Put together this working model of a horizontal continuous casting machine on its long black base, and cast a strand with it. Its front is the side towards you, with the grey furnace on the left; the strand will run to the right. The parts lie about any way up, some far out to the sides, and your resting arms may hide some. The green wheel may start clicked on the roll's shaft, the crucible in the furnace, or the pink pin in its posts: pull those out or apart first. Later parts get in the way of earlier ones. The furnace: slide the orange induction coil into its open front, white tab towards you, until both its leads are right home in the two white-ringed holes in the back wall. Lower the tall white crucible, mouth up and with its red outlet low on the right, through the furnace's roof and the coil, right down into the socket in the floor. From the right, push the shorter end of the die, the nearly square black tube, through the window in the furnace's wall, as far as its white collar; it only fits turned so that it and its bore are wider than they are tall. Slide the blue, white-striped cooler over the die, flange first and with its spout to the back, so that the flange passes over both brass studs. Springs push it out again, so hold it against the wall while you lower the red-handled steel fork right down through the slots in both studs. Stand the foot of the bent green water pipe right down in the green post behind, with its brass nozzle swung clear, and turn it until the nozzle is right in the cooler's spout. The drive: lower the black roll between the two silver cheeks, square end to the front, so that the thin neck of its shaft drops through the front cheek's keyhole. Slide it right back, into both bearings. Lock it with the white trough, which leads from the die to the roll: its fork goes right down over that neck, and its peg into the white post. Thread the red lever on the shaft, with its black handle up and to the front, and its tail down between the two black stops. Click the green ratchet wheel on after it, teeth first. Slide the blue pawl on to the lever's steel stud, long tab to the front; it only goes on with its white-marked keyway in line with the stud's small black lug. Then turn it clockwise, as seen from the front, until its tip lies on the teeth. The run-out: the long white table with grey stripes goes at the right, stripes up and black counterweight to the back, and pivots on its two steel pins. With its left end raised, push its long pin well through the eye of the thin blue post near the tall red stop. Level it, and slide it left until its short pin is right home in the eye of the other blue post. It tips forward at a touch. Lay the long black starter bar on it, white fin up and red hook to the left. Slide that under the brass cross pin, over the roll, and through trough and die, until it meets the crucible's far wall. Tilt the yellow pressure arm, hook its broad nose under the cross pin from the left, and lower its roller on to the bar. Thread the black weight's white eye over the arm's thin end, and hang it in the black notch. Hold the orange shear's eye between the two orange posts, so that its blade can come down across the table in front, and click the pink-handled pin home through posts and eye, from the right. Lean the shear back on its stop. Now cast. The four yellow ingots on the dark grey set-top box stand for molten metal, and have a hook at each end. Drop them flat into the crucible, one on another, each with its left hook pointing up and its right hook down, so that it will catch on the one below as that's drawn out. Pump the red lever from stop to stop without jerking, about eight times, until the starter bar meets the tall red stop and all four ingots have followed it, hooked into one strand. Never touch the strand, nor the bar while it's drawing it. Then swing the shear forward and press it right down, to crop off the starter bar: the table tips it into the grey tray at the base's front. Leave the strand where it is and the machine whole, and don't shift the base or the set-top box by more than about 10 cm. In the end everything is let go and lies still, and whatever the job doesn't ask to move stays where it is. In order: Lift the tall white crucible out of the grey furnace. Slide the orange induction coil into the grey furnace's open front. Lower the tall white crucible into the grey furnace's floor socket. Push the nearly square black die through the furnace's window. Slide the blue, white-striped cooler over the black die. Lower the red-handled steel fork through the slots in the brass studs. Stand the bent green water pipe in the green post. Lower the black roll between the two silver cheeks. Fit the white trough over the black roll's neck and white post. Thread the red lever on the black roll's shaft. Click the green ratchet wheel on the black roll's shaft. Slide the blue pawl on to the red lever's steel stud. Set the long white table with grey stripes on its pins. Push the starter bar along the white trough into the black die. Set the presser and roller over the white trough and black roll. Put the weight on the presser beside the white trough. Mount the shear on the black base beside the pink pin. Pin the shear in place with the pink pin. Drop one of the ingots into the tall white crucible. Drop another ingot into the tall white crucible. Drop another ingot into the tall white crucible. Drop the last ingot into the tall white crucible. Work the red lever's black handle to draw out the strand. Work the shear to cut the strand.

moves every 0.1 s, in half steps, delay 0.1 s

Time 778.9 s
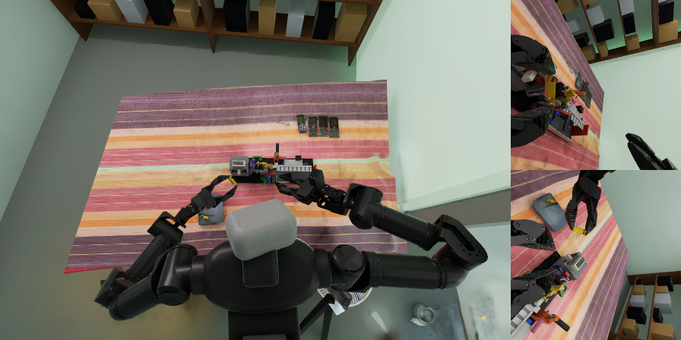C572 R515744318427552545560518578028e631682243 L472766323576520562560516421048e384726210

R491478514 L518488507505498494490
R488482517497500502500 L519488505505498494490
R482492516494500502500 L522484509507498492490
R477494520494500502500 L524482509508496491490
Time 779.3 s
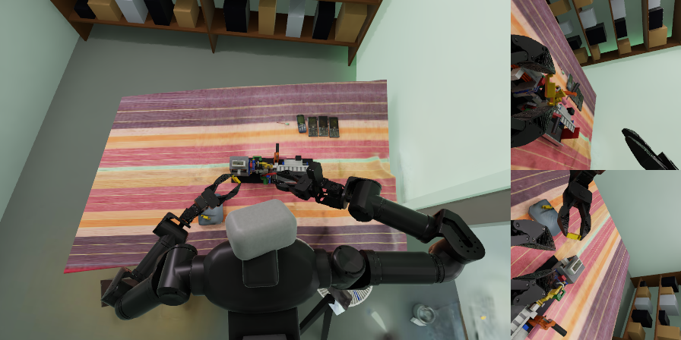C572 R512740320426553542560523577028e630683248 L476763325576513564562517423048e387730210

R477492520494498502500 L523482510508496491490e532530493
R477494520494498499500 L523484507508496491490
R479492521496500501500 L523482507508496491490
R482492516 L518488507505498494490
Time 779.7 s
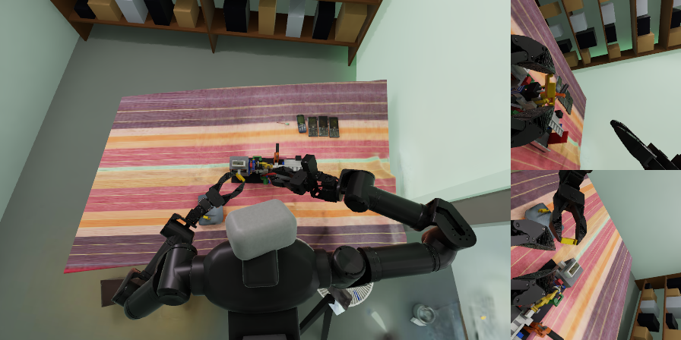C572 R508740323426555538559528576028e629685256 L480759326574505567565518426048e393735209

R494496509 L518488507505498494490
R500498503 L522484509507498492490
L526482508508498491490
L524482509508496491490
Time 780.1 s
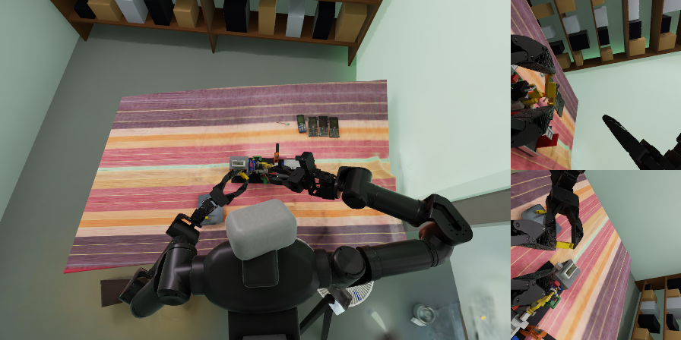C572 R506739325425554538559528576028e628686259 L484756327574498568567518428048e397739210

L522486509507496492490
L520486507507498492490
L518486507507498492490
L511492504
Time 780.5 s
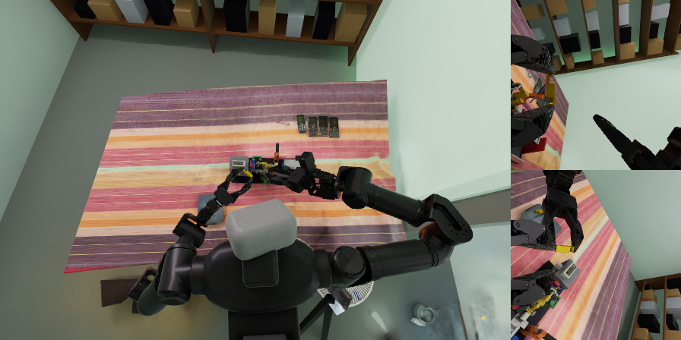C572 R506739325425554538559528576028e628686259 L489753329572491569569518430048e402743210

L511494504502498496490
L512492506505498496490
L514490505505498496490
L511492504504498495490
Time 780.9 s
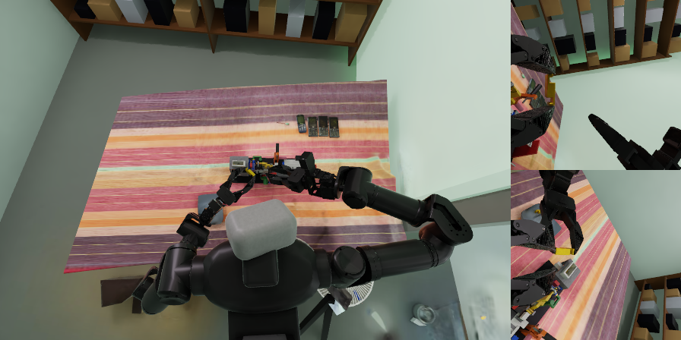C572 R506739325425554538559528576028e628686259 L491752330571487570571517431048e405745211

L512492503504498495490
L511494504
L510492503503500498490
L508492504503500498490
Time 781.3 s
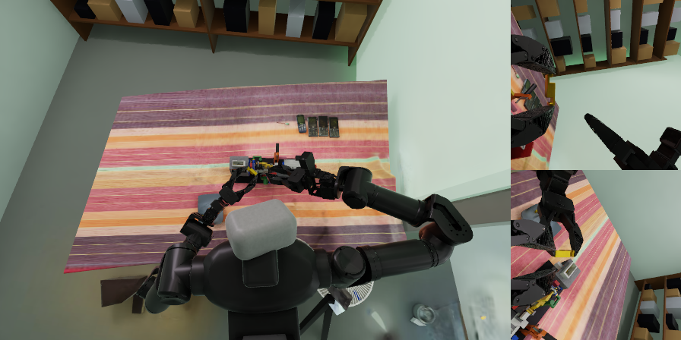C572 R506739325425554538559528576028e628686259 L493750330570484570572517432048e408747211

L508494504503498498490
L508494504503498498490e519508498
L508494501503500498490
L507494502503500498490
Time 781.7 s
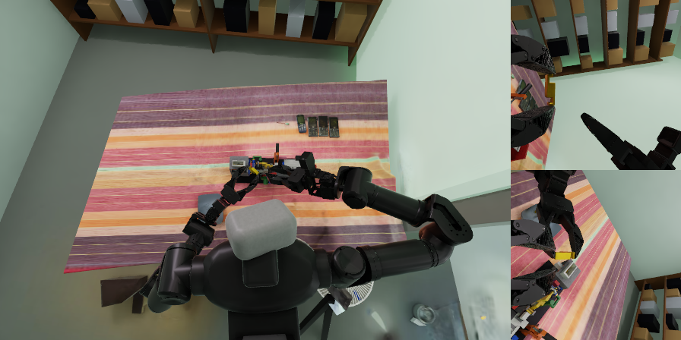C572 R506739325425554538559528576028e628686259 L495749331569481570572517433048e410748212

L505494504503498498490
L510494503502498496490
L510494503
L508494504503500498490
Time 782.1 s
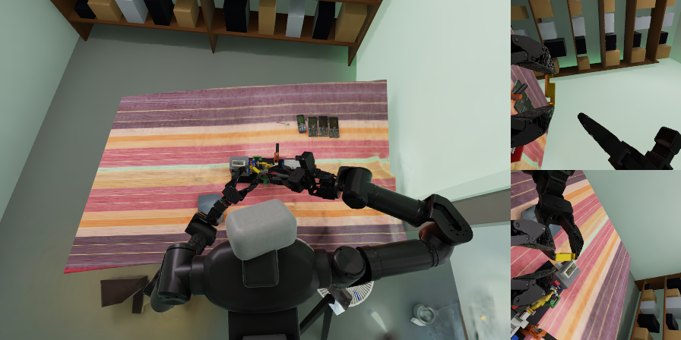C572 R506739325425554538559528576028e628686259 L496748331568479570573517434048e412749212

L507494502
L504498502
hold
hold
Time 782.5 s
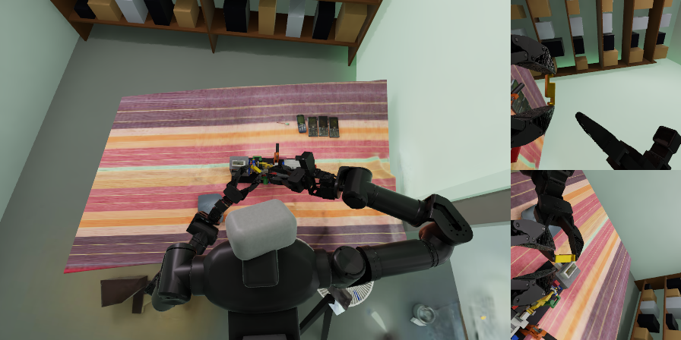C572 R506739325425554538559528576028e628686260 L497747332568478570574517434048e413750213

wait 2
R492506506494498505500
R483514511489496508500
R480520513487496510500
R482520509487496510500
R483518508489496508500
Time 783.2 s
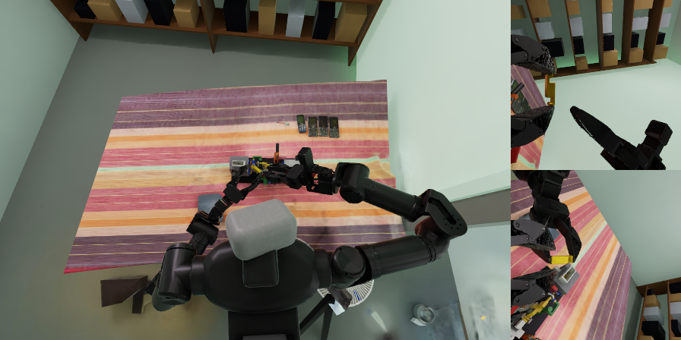C572 R503741327422552533555536575028e626688263 L497747332568478570574517434048e413750213

R488514507489498506500
R488512504492500503500
R487514502495500504500
R487514502
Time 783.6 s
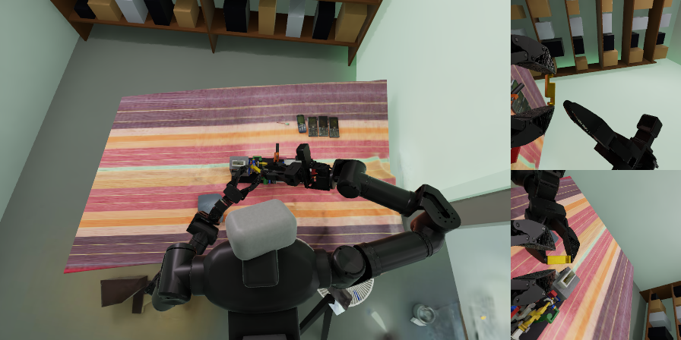C572 R501743329419551530553541574028e625689267 L497747332568478570574517434048e413750213

R487514502497498502500
R487510502
R490510503497498502500
R491510502
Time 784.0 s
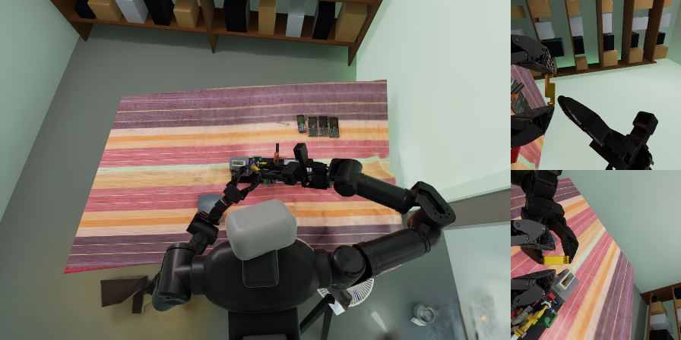C572 R498745329418550528552543574028e624691270 L497747332568478570574517434048e413750213

R491510502497500502500
R493508500
R494508499
R493506500
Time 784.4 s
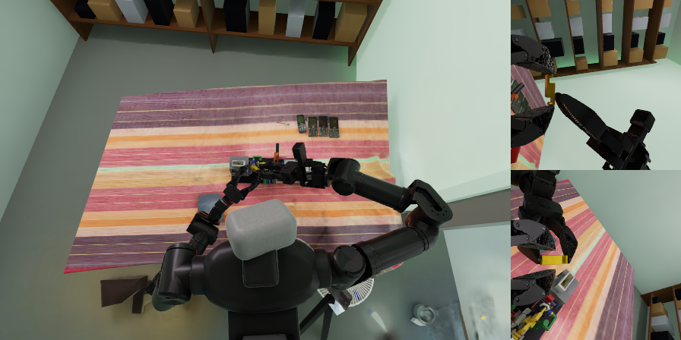C572 R497746330418550528551544574028e623692271 L497747332568478570574517434048e413750213

R491508502
R491508502
R493510500
R493510500
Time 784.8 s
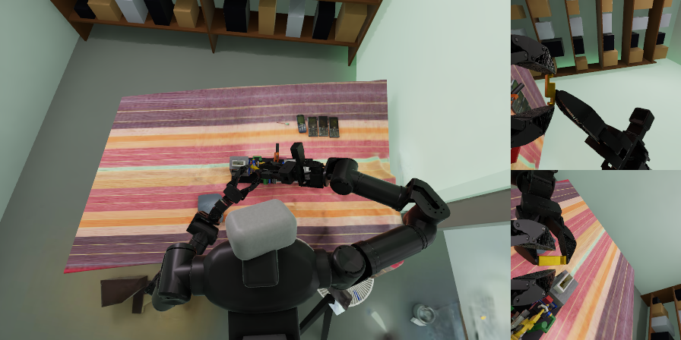C572 R495746330418550527551544574028e622693273 L497747332568478570574517434048e413750213

R491510502
R491508502
R494508502
R497506500497500500472
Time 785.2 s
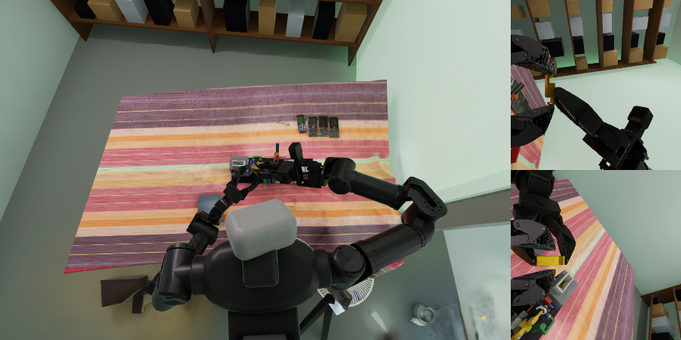C572 R494747331418550527551544574028e621693274 L497747332568478570574517434048e413750213

R499504498497500500472
R500504500498500501480
R499502498498500501485
R499502498500500500485
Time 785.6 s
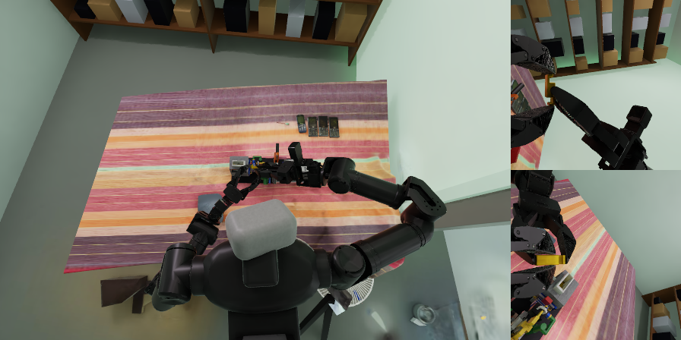C572 R494748331418550527551545573016e621694274 L497747332568477570574517434048e413750213

R499502498500500500485
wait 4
L502500499502500499514
L502500499502500499511
L500500500500500500509
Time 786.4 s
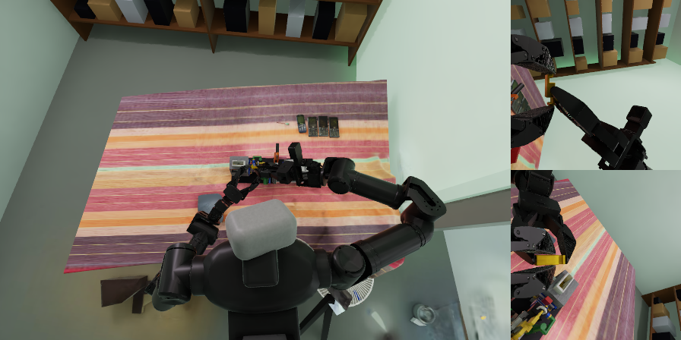C572 R494748331418550527551545573016e621694274 L497747332568477570574517435051e413750213

hold
hold
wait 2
L491502492
L482504483
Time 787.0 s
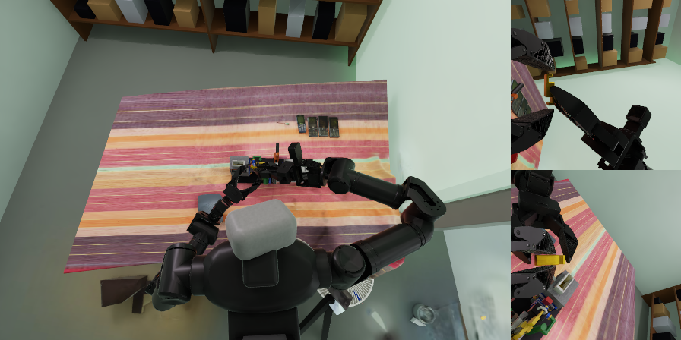C572 R494748331418550527551545573016e621694274 L497747332568477570574517434057e413750212

L480506480
L480508480
L485506484
L486506485
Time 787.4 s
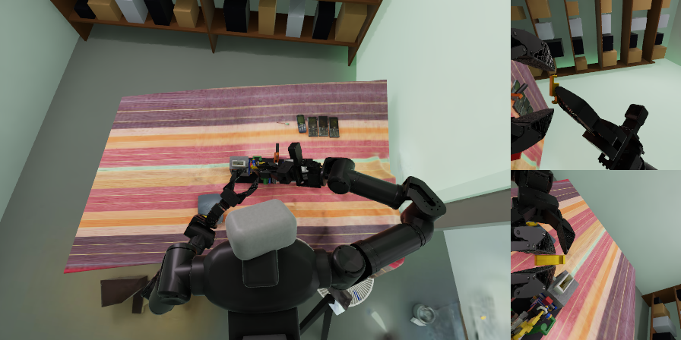C572 R494748331418550527551545573016e621694274 L493748328568477570574517434057e411748210

L485506487
L485506487
L486506488
L489506488
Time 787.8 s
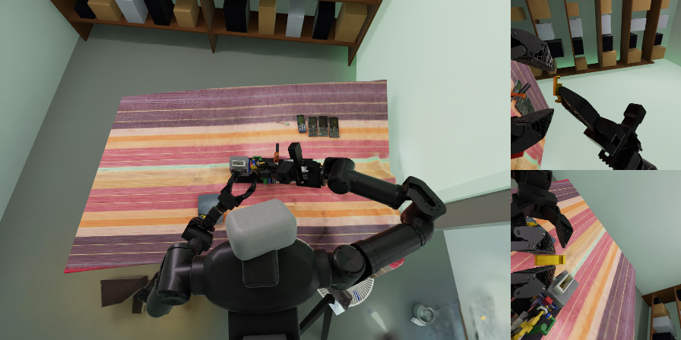C572 R494748331418550527551545573016e621694274 L491749325568477570574517434057e409746208

L490506490
L490506490
L490506493
L490506493
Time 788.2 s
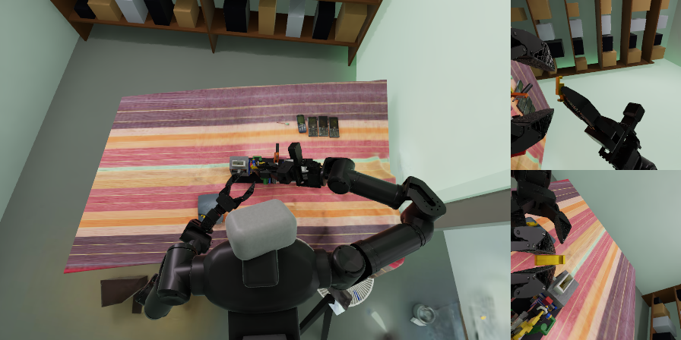C572 R494748331418550527551545573016e621694274 L489750323568477570574517434057e408745206

L491504492
L492506493
L492504493
L491504494
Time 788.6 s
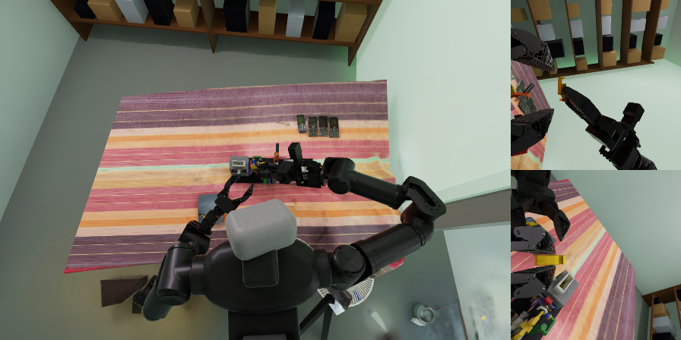C572 R494748331418550527551545573016e621694274 L488750322568477570574517434057e407744205

L491504492
L492504493e506498491
L492506493e506498491
L491504494
